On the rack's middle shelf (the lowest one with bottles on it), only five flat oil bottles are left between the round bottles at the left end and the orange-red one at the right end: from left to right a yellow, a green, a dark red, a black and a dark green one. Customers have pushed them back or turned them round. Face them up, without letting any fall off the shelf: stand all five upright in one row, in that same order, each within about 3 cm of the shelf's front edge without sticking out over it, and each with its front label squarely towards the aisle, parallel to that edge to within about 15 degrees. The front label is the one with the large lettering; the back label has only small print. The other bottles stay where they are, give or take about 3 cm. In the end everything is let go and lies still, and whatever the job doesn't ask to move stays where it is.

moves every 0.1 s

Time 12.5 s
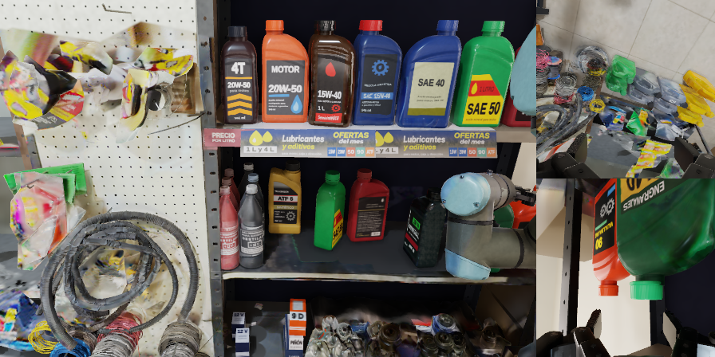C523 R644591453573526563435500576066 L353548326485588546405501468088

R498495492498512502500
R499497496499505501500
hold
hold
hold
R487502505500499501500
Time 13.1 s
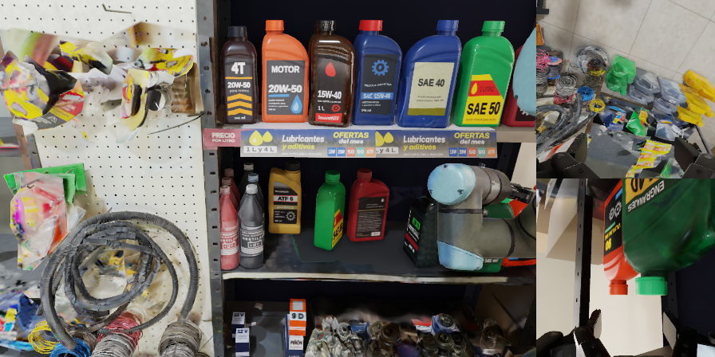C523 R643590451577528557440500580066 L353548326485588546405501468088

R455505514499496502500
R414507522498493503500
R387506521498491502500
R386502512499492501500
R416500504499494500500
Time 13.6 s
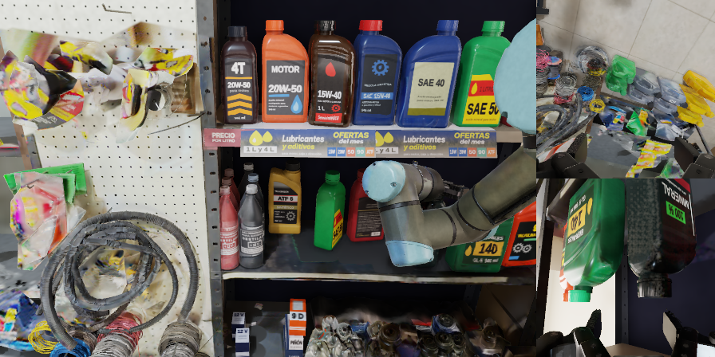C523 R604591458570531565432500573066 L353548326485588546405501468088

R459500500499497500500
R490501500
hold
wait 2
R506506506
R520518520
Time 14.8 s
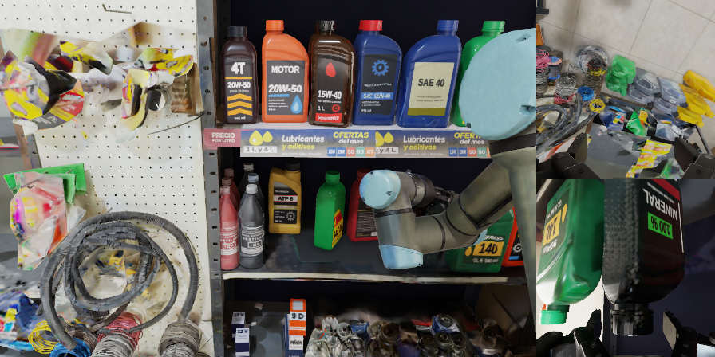C523 R608600467569532566431500572066 L353548326485588546405501468088

hold
hold
R500500500500500500460
R500500500500500500460
R500500500500500500460
R500500500500500500460
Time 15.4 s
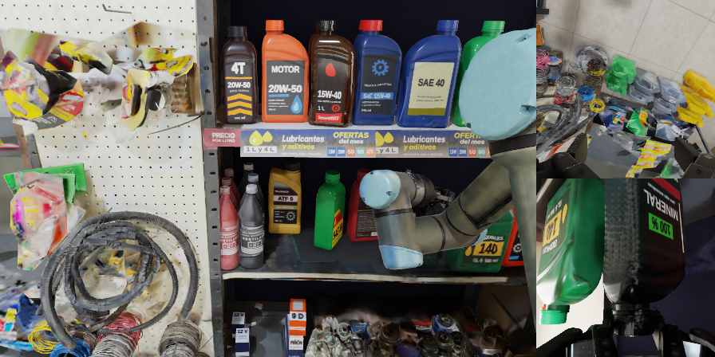C523 R608600467569532566431500572041 L353548326485588546405501468088

R500499500500500500460
R500497500500500500460
R500493500500500500460
R500490500
R500491500
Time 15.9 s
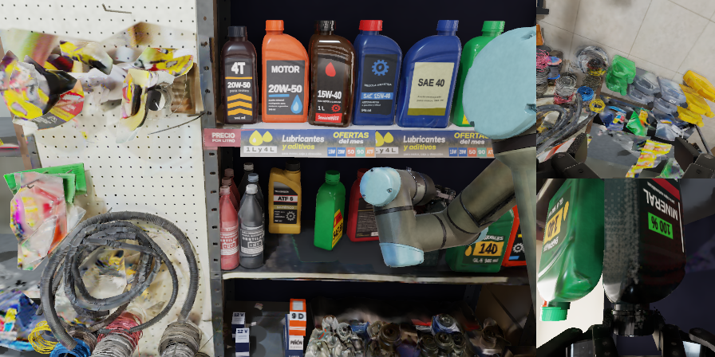C523 R608598467569532565431501572041 L353548326485588546405501468088

R500494501
R500497501
R500497501
R500497500
R500497500
R500497500
hold
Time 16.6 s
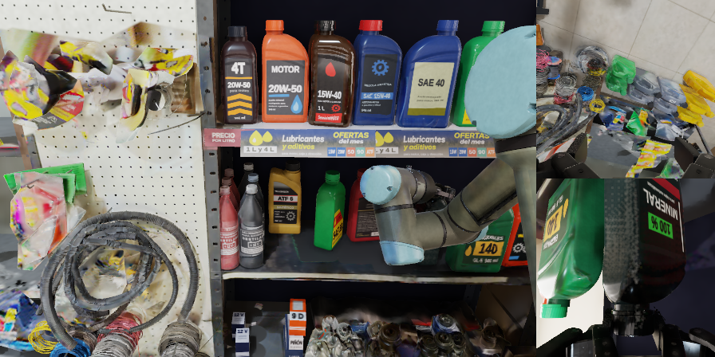C523 R608598467569532565431501572041 L353548326485588546405501468088

hold
hold
R501498501501492500490
R502497501500484500490
R503498500500479499490
R502499500499479500490
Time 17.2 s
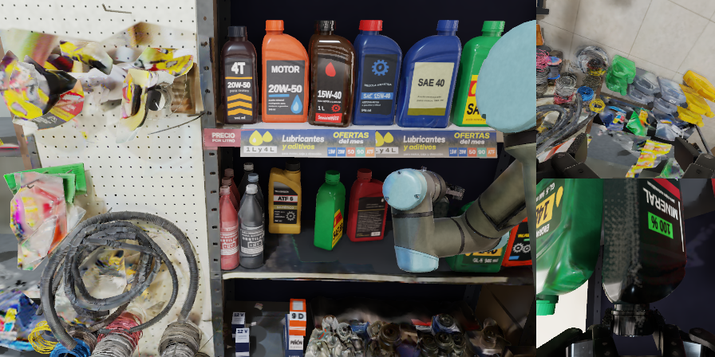C523 R608596468555531577419500558041 L353548326485588546405501468088

R502500500500479500490
R501500501500479500490
R500501501500479500490
R499501501500479500490
R499500500500478500490
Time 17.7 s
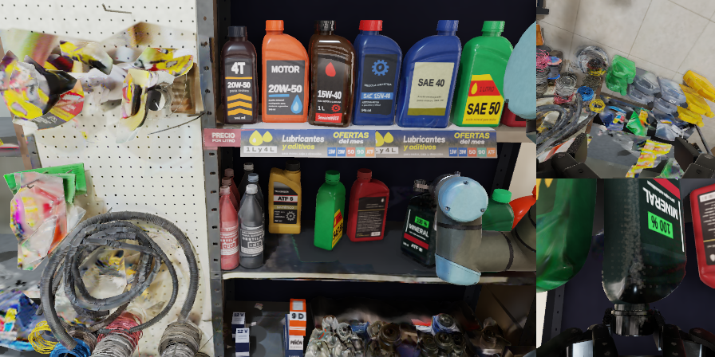C523 R608596468527531591404500528041 L353548326485588546405501468088

R498500500500478500490
R498500499500479500490
R497501498500479500490
R498501498500479500490
R498501497500478500490
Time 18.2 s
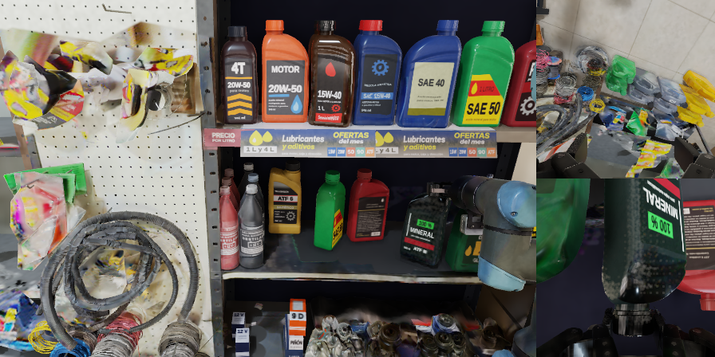C523 R608596468495531595400500495041 L353548326485588546405501468088

R498501497500479500490
R498502497500479500490
R498502497499479500490
R499502497499478500490
R499501497500478500490
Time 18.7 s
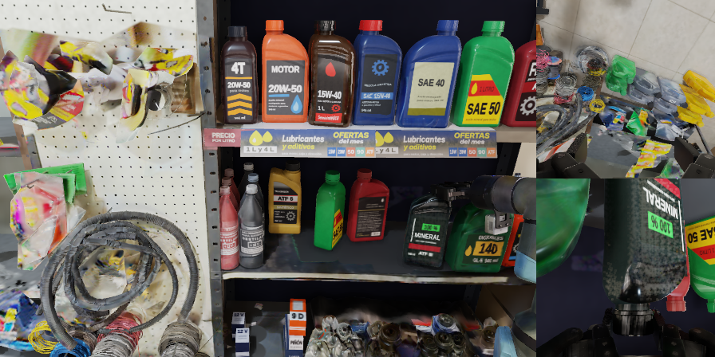C523 R607597466464531588408500462041 L353548326485588546405501468088

R499501498500479500490
R499501497500480500490
R500501497500480500490
R501500498501486501490
R500499499500493501490
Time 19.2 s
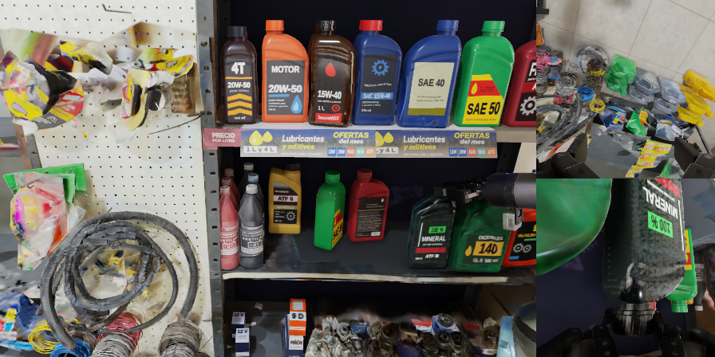C523 R607597466441531574422500438041 L353548326485588546405501468088

hold
hold
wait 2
R500503500
R502508500
R503510499
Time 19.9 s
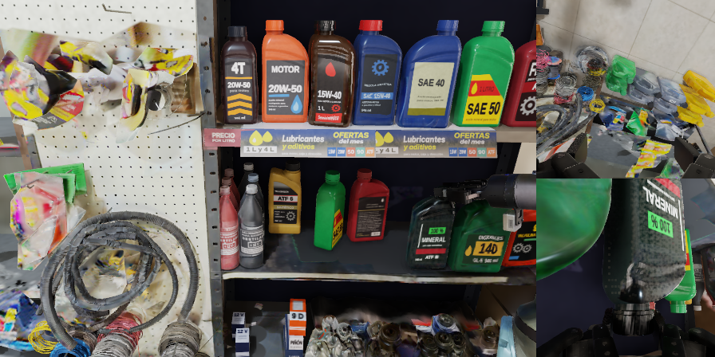C523 R607598466440531574422500437041 L353548326485588546405501468088

R502507499
R500503499
hold
hold
hold
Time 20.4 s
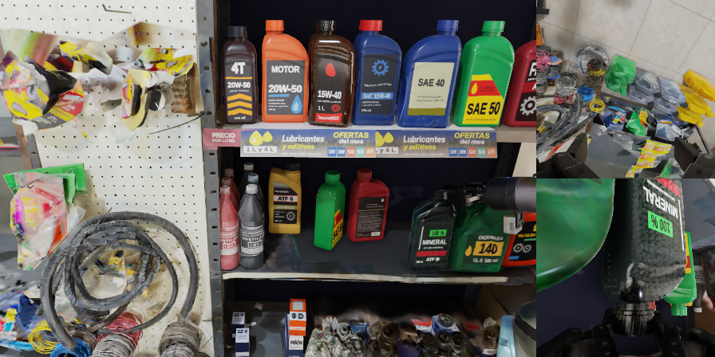C523 R608599465440531574422500437041 L353548326485588546405501468088

R500501500500500500525
R500501500500500500525
R502497499502508501525
R505494498503515502518
R507491497504521503505
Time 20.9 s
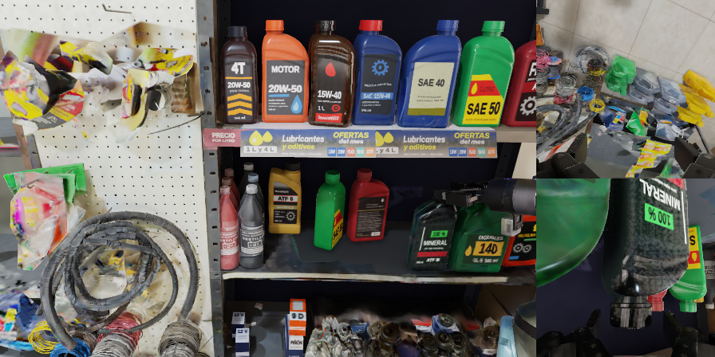C523 R609598465449528581415500447066 L353548326485588546405501468088

R508491498504521503500
R508491498505521502500
R508491498505521502500
R508491498505521502500
R507491497505521502500
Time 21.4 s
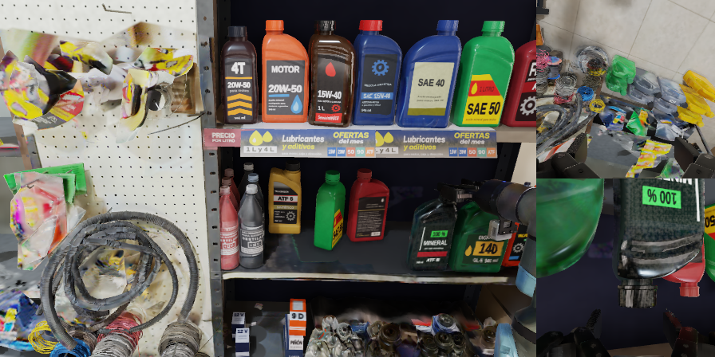C523 R612593464475521595403500474066 L353548326485588546405501468088

R508491497505521501500
R508491497505521500500
R508491497505521500500
R508491497505521500500
R505493498504514500500
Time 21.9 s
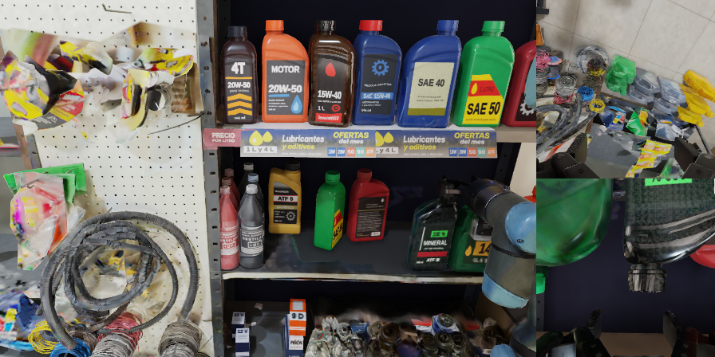C523 R616589463509512599400500509066 L353548326485588546405501468088

R502497500502506500500
hold
hold
hold
hold
R499501504
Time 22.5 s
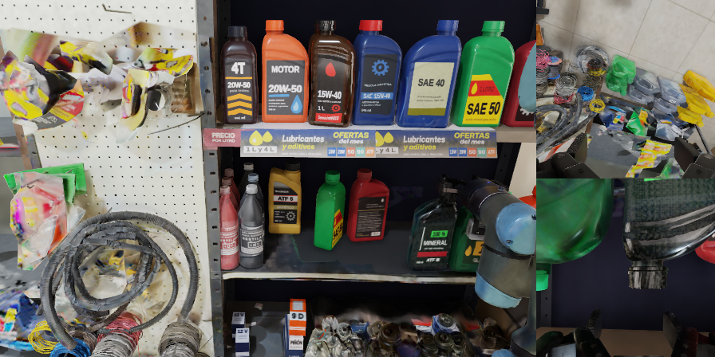C523 R616588463512511599401500512066 L353548326485588546405501468088

R493501515
R480502532
R465503547500498500500
R449504558
R432504562500497500500
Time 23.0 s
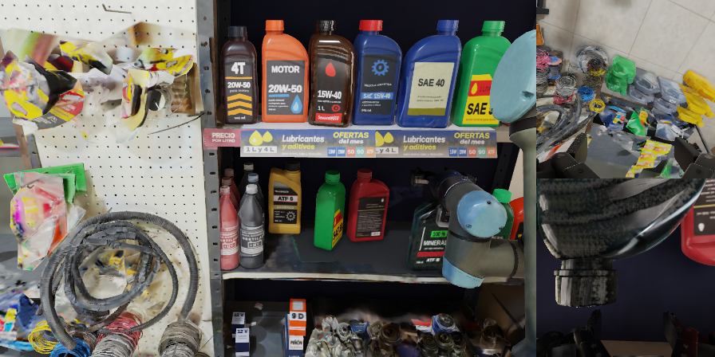C523 R602590481510511599401500511066 L353548326485588546405501468088

R414503562
R398502556500497499500
R385501546
R379500532501497500500
R379500517
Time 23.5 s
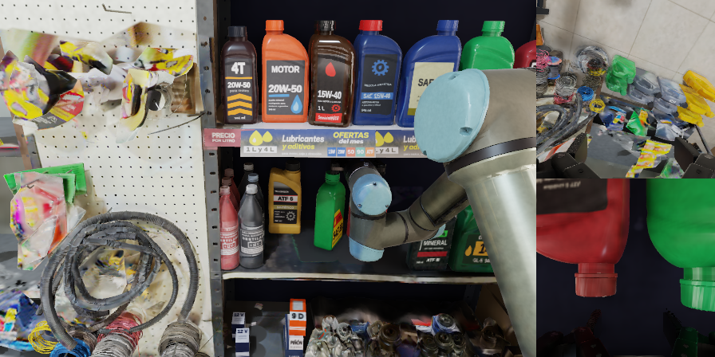C523 R553590501507510599400500507066 L353548326485588546405501468088

R388499505501497500500
R402499496
R425499492
R452500492
R479500496
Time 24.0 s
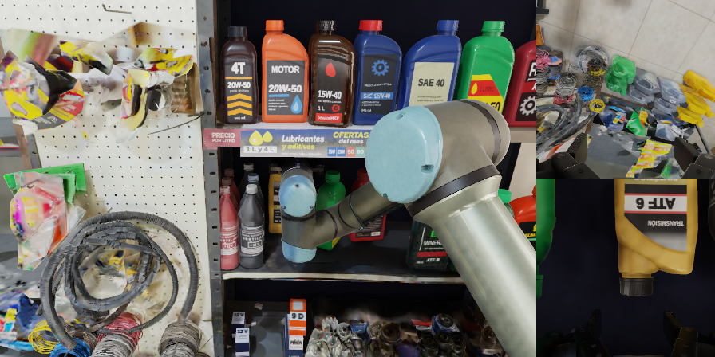C523 R518589499505509599400501505066 L353548326485588546405501468088

R494500499
R499500500
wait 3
R500508513
R501523539
R503528550
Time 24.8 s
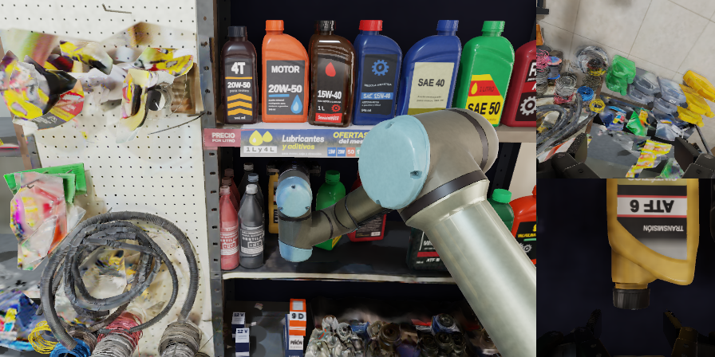C523 R517594507505509599400500505066 L353548326485588546405501468088

R503519534
R502506510
hold
hold
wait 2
R500499501501499500460
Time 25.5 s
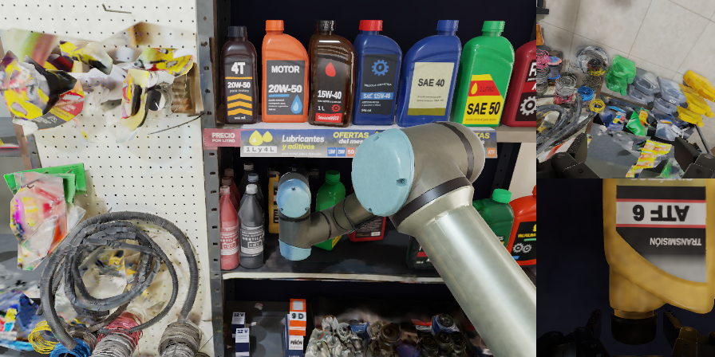C523 R517597512505509599400501505065 L353548326485588546405501468088

R500499501501499500460
R500499500500500500460
R500501500499500500460
R501500500499500500460
R500498500500500500460
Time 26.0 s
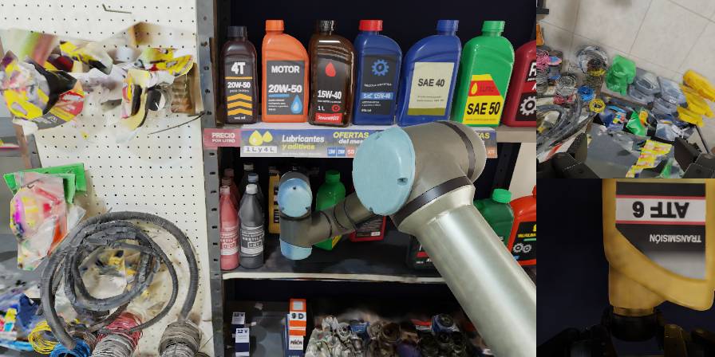C523 R517597512504509599400500504044 L353548326485588546405501468088

R500495500500500500460
R500491500
R499492500
R500492500
R500495500
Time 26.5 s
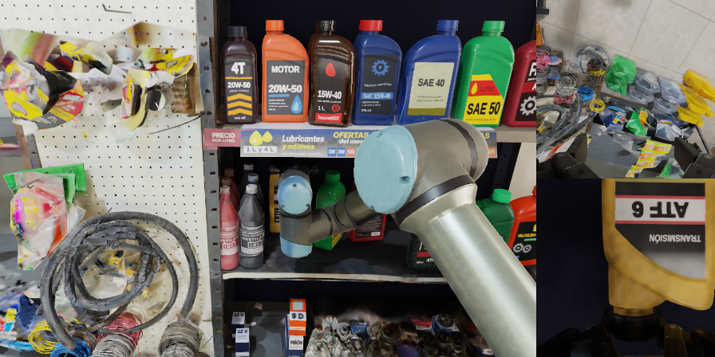C523 R517596512504510599400501504044 L353548326485588546405501468088

R500495500
R500495500
R500495500
R500496500
R500498500
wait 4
R500500486
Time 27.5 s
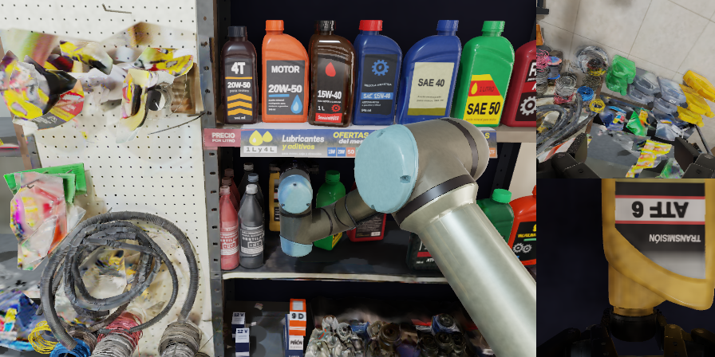C523 R517595512504509599400500504044 L353548326485588546405501468088

R502500456500502500490
R505501428
R506501431
R505501463
R501501489
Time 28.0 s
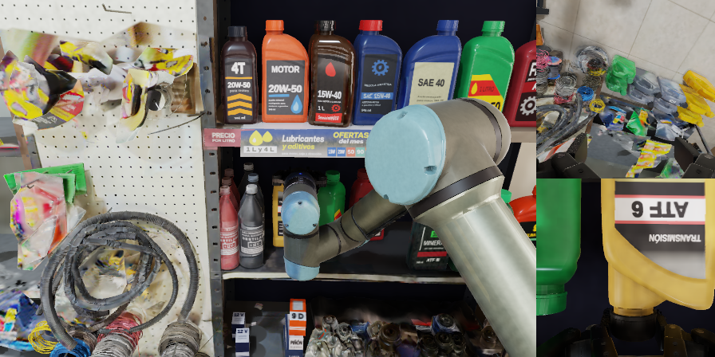C523 R520594490506509599400500506044 L353548326485588546405501468088

hold
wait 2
R496501486
R489501456500497500490
R486501428500495500490
R489499432500494500490
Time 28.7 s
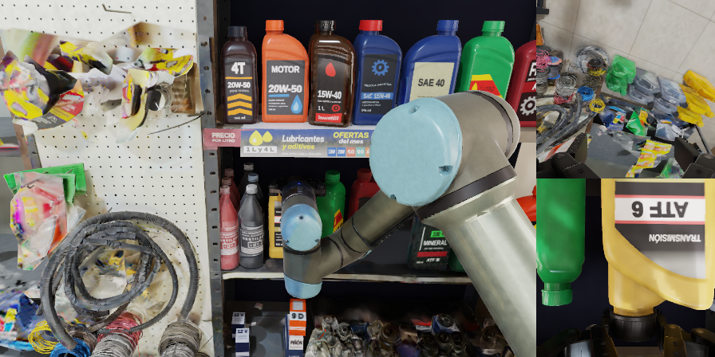C523 R517595474502509600400501502044 L353548326485588546405501468088

R496498464
R499498490
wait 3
R500501501
R500505503
R500507504
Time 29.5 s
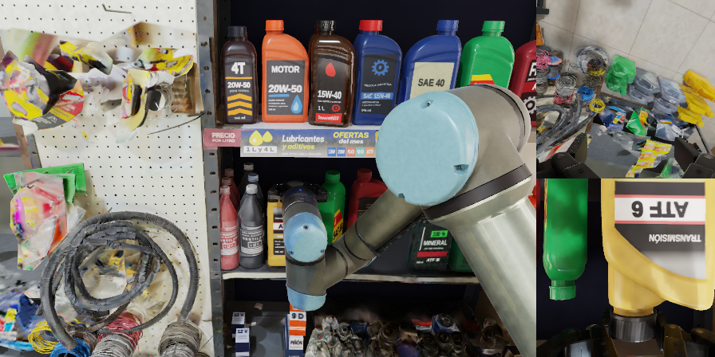C523 R516595469500509600400500500044 L353548326485588546405501468088

R501508503
R501504501
R501502501
R501502501
R501502501
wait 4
R500500500500500500522
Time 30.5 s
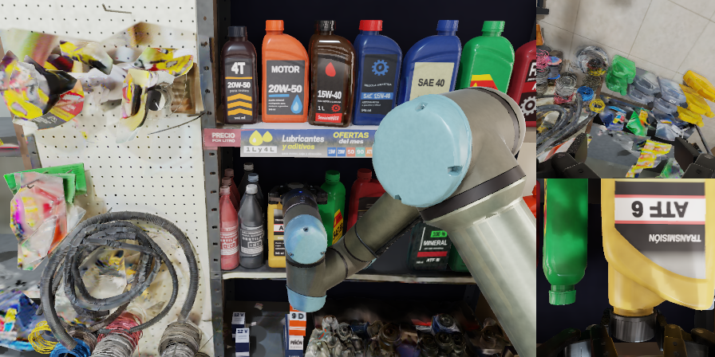C523 R516596469500509600400501500044 L353548326485588546405501468088

R500500500500500500522
R501494494500492500522
R502489489500485500515
R504483485501479500500
R503482486501479501500
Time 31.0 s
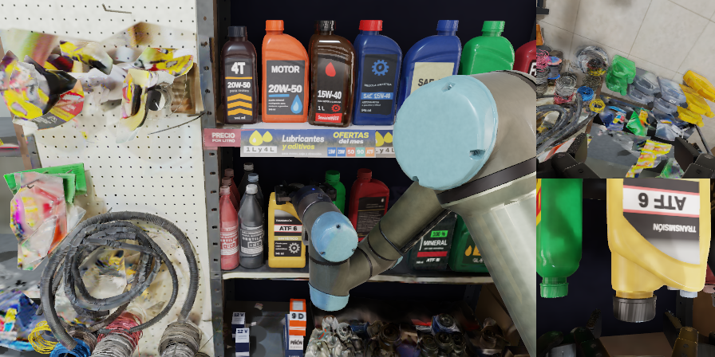C523 R517593466482509598402500481066 L353548326485588546405501468088

R504482486501479501500
R504482486501479500500
R504483485502479500500
R504483485501479500500
R503489490501487501500
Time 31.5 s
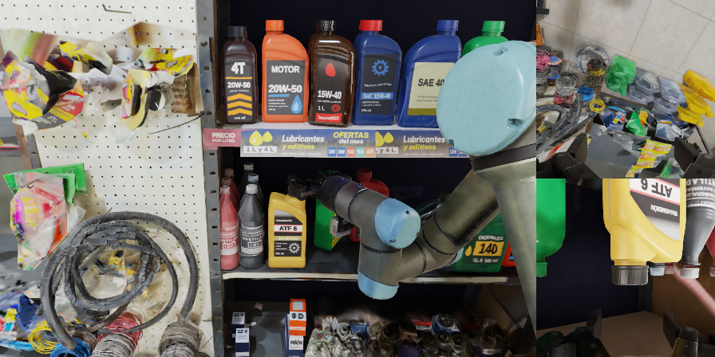C523 R519585459451507587413500451066 L353548326485588546405501468088

R502494496500494500500
hold
hold
hold
R507503508499501499500
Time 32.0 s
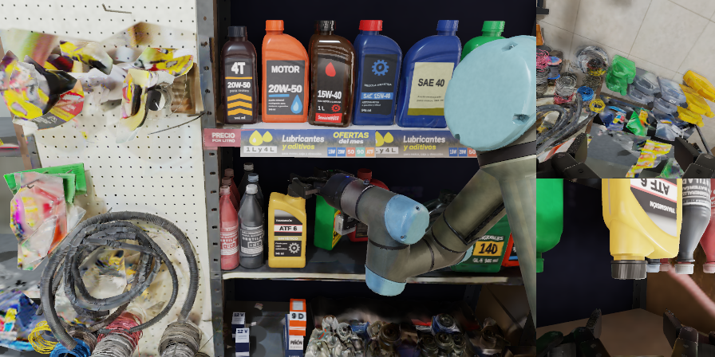C523 R519584459449507586414500448066 L353548326485588546405501468088

R527511528496501497500
R554519550493502495500
R574525560491502494500
R575523553491502496500
R557517536493501498500
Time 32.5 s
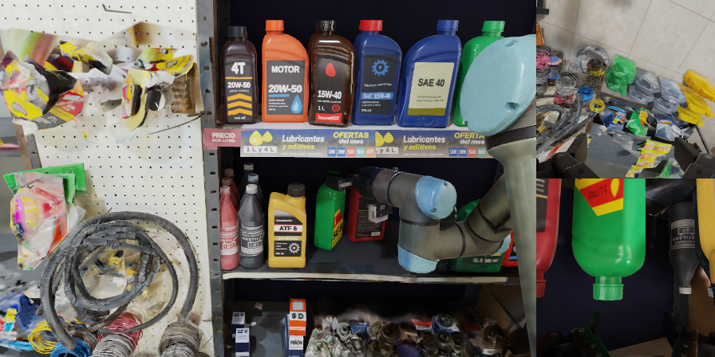C523 R544593480452519585413500451066 L353548326485588546405501468088

R528508517496500499500
R507503505
hold
hold
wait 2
R493504513
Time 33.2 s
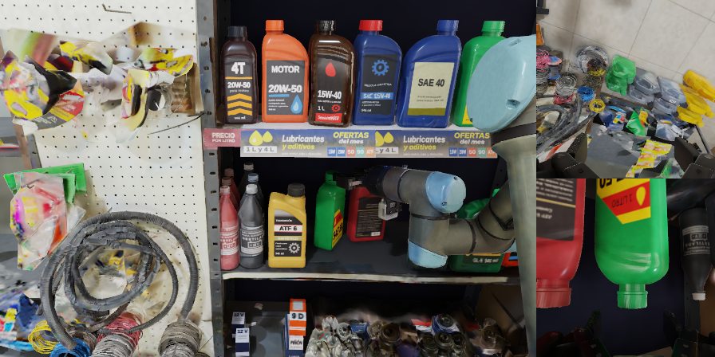C523 R548594483452522585413500451066 L353548326485588546405501468088

R480513536
R475519545
R483514529
R495506508
R500502499
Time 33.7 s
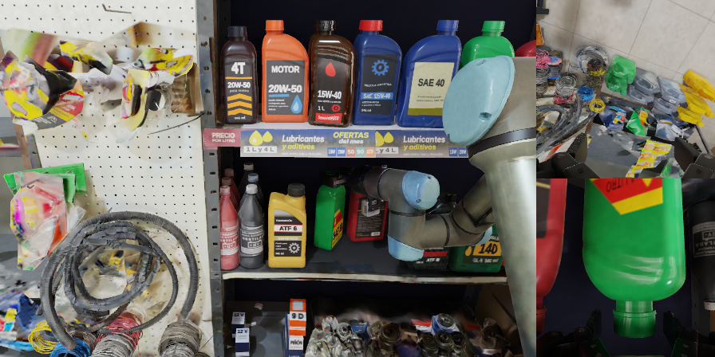C523 R542598495452522585413500451066 L353548326485588546405501468088

hold
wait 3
R500500500500500500460
R500500500500500500460
R500500500500500500460
R500500500500500500460
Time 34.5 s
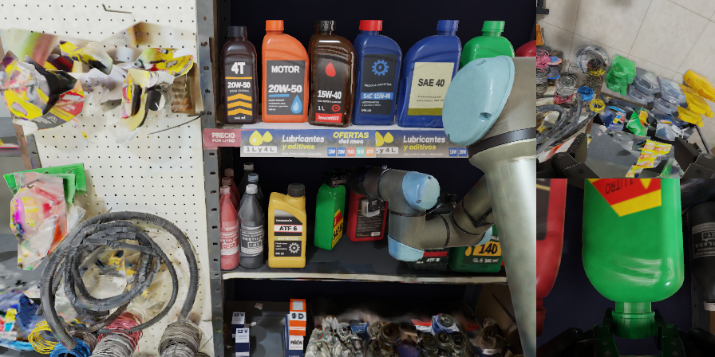C523 R542599494452522585413500451041 L353548326485588546405501468088

R500499500500500500460
R500497500500500500460
R500494500500500500460
R500491500
R500491500
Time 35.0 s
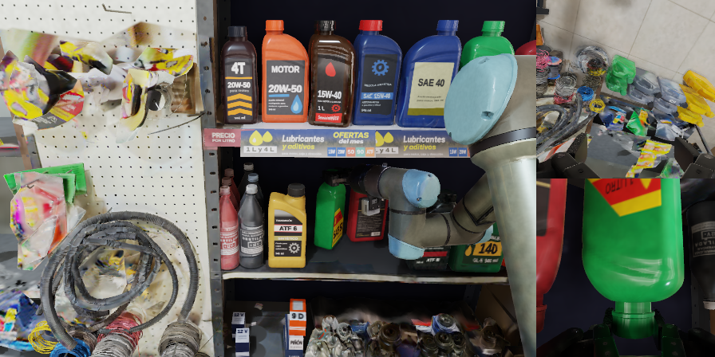C523 R542597494452522585413500451041 L353548326485588546405501468088

R500494500
R500496500
R500496500
R500497500
hold
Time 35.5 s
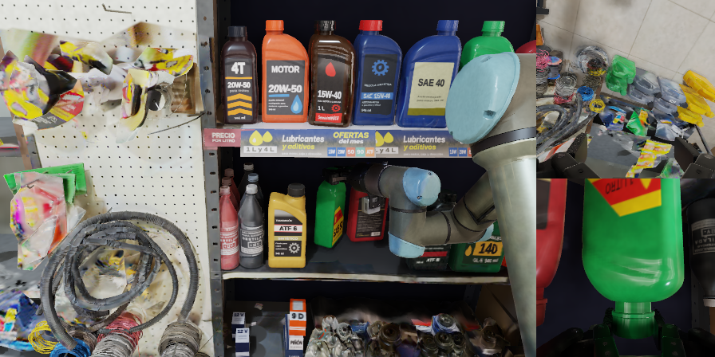C523 R542596494452522585413500451040 L353548326485588546405501468088

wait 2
R500499501500501500490
R499500500500504500490
R499501499499507500490
R499503497499511500490
R500504494498514500490
R501503490498517500490
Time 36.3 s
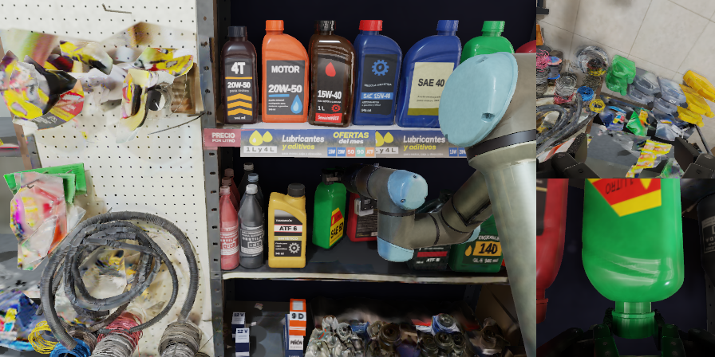C523 R541597493465523591407500465040 L353548326485588546405501468088

R503502486498518500490
R504500483499519499490
R506499479500519499490
R507498476501518499490
R508497474501517500490
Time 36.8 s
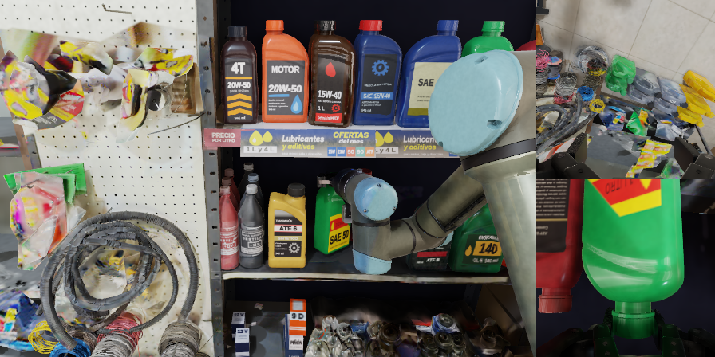C523 R544596485493523597400500493040 L353548326485588546405501468088

R508495474501515500490
R508495476501513500490
R506497480501510500490
R504499487501507500490
R502500494500503500490
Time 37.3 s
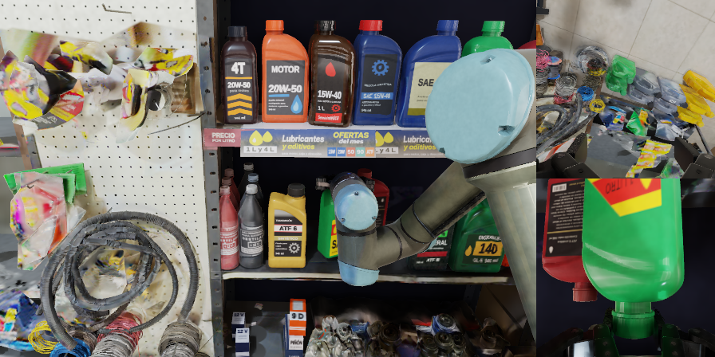C523 R547594476510521597401500510040 L353548326485588546405501468088

hold
hold
hold
hold
R501503499499502500490
R501506497499508501490
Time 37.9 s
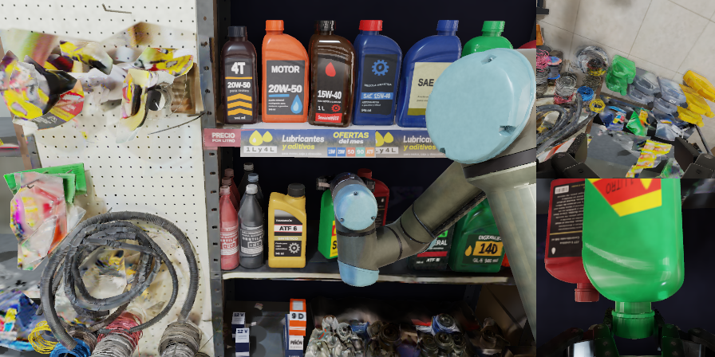C523 R547594476512522597401500512040 L353548326485588546405501468088

R500509492498515501490
R498510487499521501490
R497507481500522499490
R496503480501519499490
R497500484501513498490
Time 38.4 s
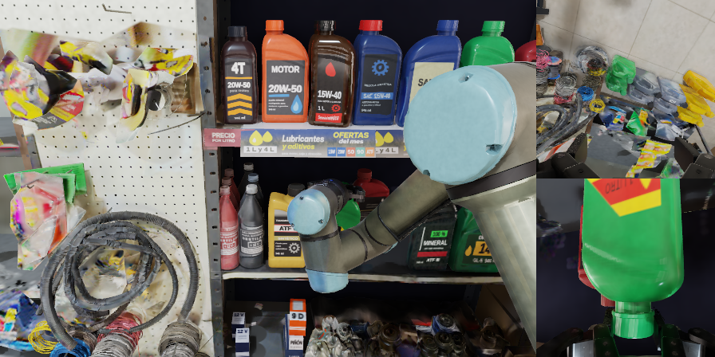C523 R547597469539522589408500540040 L353548326485588546405501468088

R498500492501506499490
R499501498
R499502500
R499502500
hold
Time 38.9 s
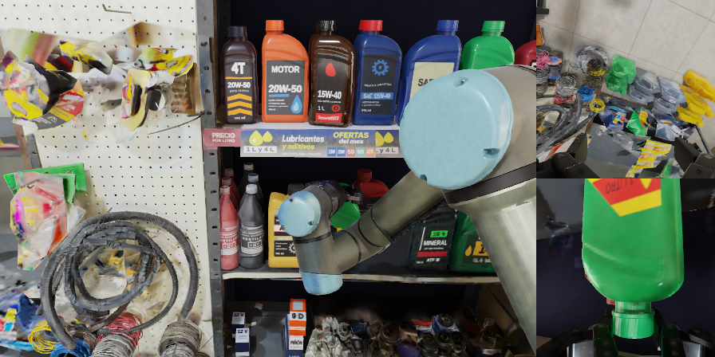C523 R547597468542521588410500543040 L353548326485588546405501468088

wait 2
R499502499
R499505498
R499506497
R500504498
R500502499
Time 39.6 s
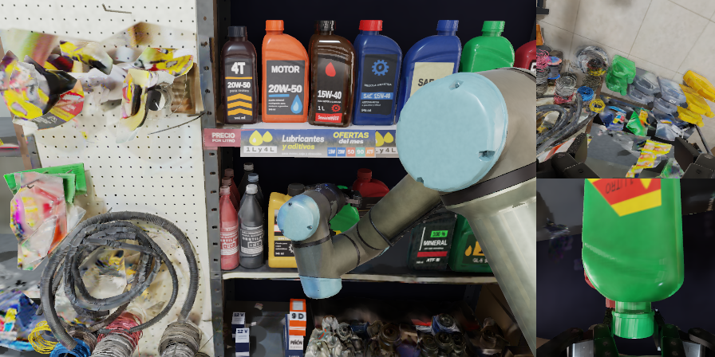C523 R546598467542521588410500543040 L353548326485588546405501468088

hold
hold
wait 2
R500500499500500500525
R500500499500500500525
R497494494500494500525
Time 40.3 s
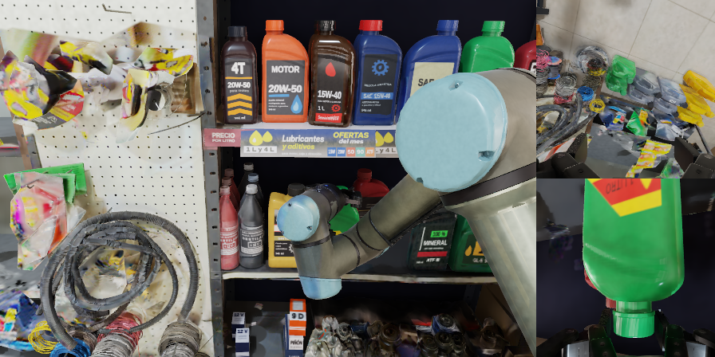C523 R546598467542521588410500543054 L353548326485588546405501468088

R495487490501487500518
R492482486502482499506
R493481486502482499500
R492482486501482499500
R493481486501482500500
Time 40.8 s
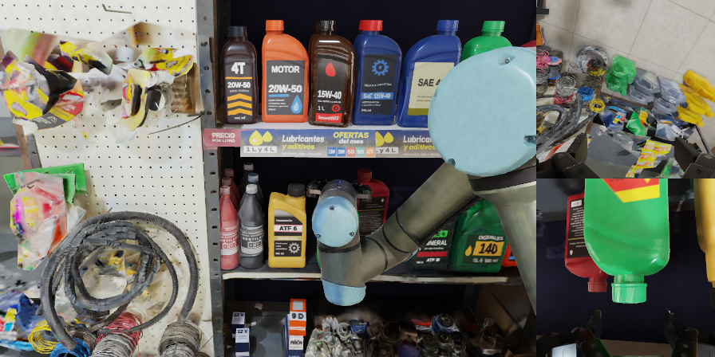C523 R543591460517519597402500518066 L353548326485588546405501468088

R492481486502482500500
R492481485502483500500
R495488491501489499500
R499495496500495500500
hold
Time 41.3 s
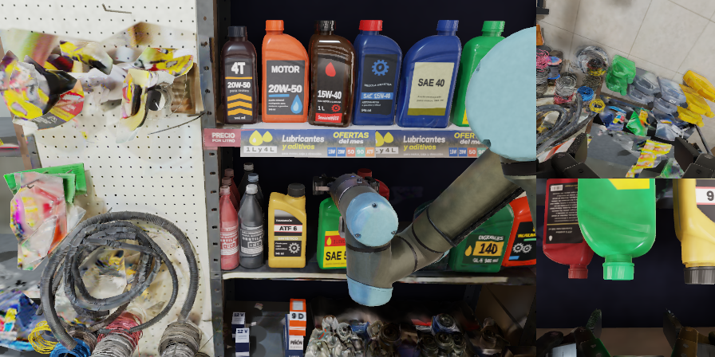C523 R540586456499517599400500499066 L353548326485588546405501468088

hold
hold
R507502509
R524508533498501499500
R548516559496502499500
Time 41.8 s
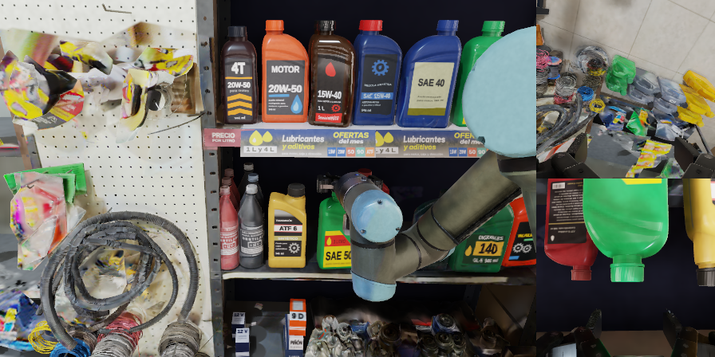C523 R545587463500518598400500500066 L353548326485588546405501468088

R566522574495502499500
R570523568496502500500
R553517547497501501500
R526509521
R507503505
